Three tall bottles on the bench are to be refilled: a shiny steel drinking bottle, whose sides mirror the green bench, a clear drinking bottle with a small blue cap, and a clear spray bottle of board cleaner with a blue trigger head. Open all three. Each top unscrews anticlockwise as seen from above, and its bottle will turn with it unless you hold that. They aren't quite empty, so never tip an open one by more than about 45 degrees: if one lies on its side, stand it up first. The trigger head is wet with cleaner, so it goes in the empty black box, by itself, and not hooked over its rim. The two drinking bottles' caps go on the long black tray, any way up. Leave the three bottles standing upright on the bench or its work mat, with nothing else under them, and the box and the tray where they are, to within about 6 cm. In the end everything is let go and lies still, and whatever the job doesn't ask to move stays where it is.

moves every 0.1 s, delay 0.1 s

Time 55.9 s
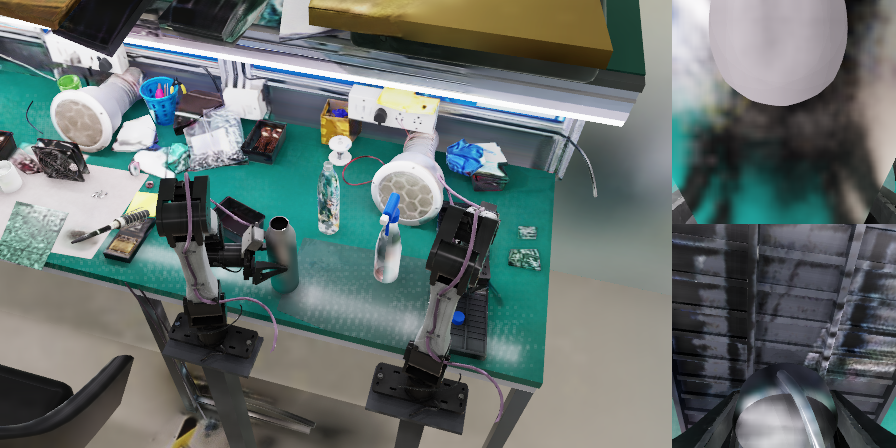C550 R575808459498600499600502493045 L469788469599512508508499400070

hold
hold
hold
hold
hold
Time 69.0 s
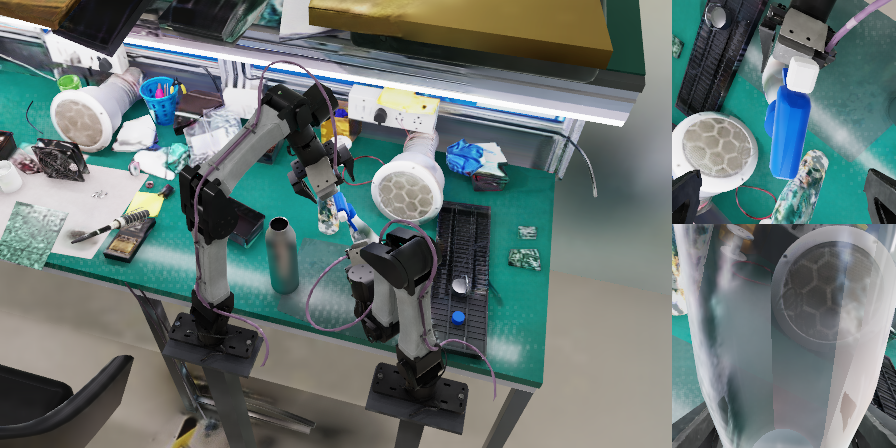C550 R523792475513520597589454497061 L497741479542590492414537465089

hold
hold
L504509500501503500467
L509519500503506500467
L513526500503506499482
L516525500504506498500
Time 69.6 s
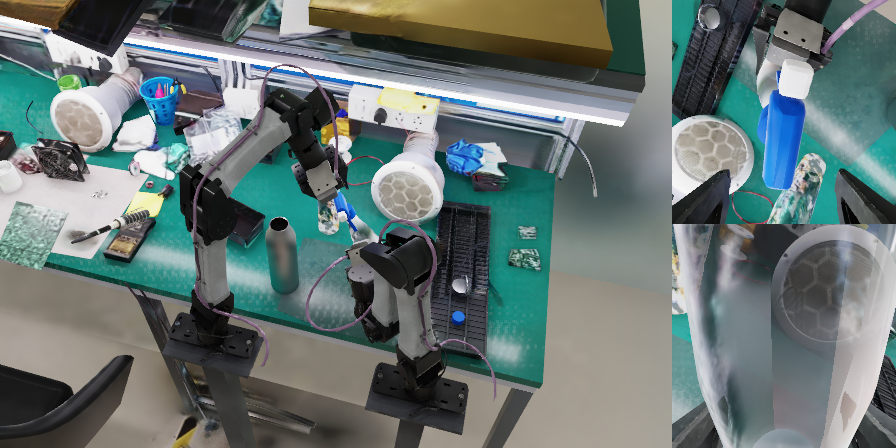C550 R523792475513521597589454497061 L498746478540591489412535467056

L516518503504504497500
L515513504505502497500
L511506504505501497500
L507502503504501498500
L504498504503500498500
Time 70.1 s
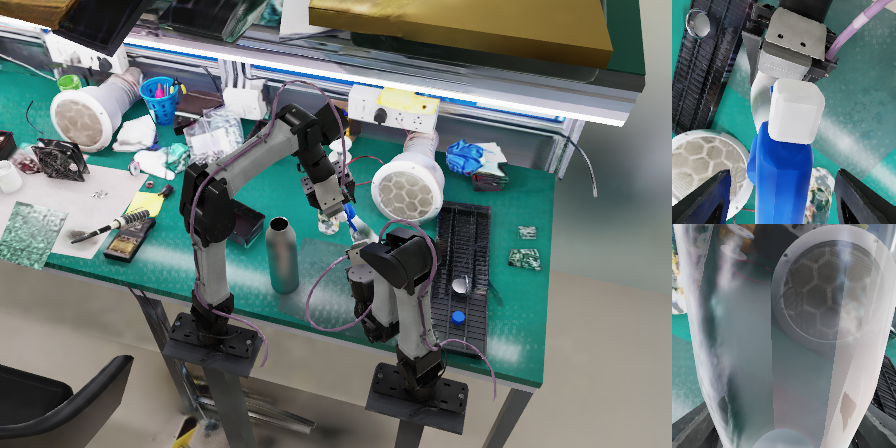C550 R523792475513521597589454497061 L502753478541590490412537470056

L502497503
L502498502
L501498502
L501498501
hold
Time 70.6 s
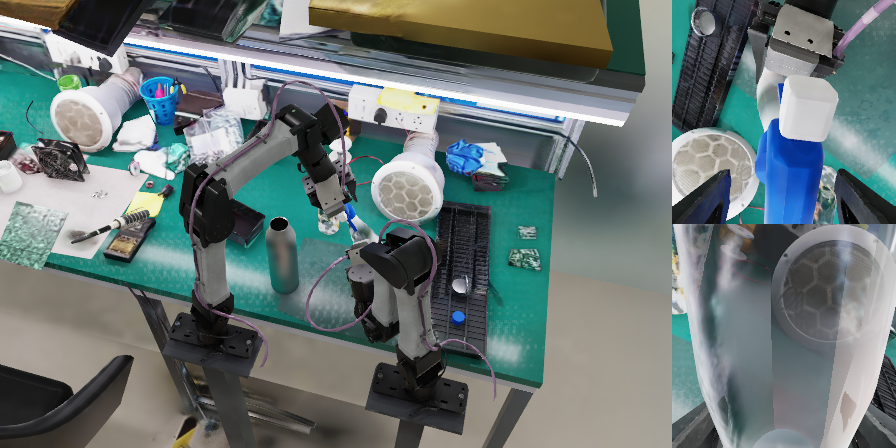C550 R523792475513521597589454497061 L503752478543590491412539471056

hold
hold
L500500501501500501460
L500500501501500501460
L499500501501500501463
L501499502500500500478
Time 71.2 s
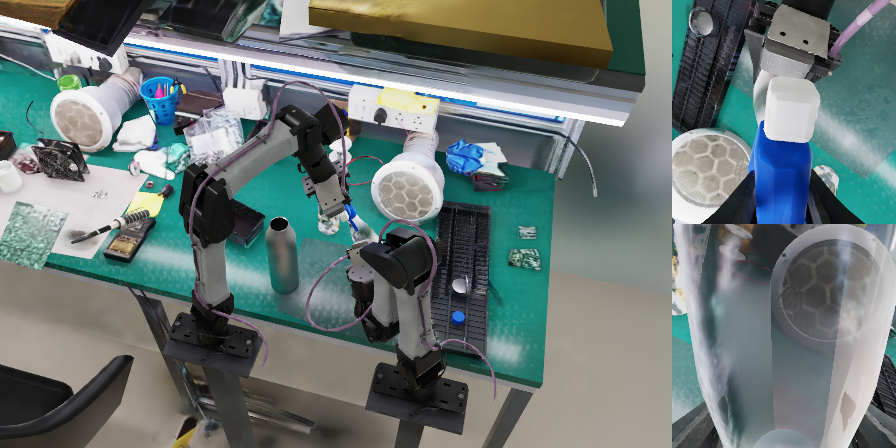C550 R523792475514520597589455497061 L502752478542590491412538471021

L501499502500500500479
L501499502500500500479
L501499502500500500479
L501500502489477502490
L501501501478455504490
